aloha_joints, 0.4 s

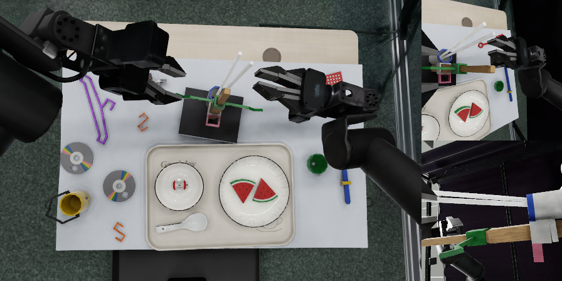R joints -44 -37 91 -53 85 46 -73, 451 -134 244, 19 96 21, -97 16 16, 19. L joints -42 37 -46 -107 8 40 -72, 424 35 306, -11 -69 -72, -99 14 1, 34. Camera 298 16 867, 6 -8 -100, 1 -100 8
[-0.734, 0.648, -0.801, -1.869, 0.136, 0.693, -1.263, 0.32, -0.770, -0.654, 1.594, -0.920, 1.479, 0.795, -1.275, 0.18]

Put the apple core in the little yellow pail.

[-0.734, 0.648, -0.801, -1.869, 0.136, 0.693, -1.263, 0.32, -0.996, -1.037, 1.790, -1.436, 1.933, 0.628, -0.834, 0.36]
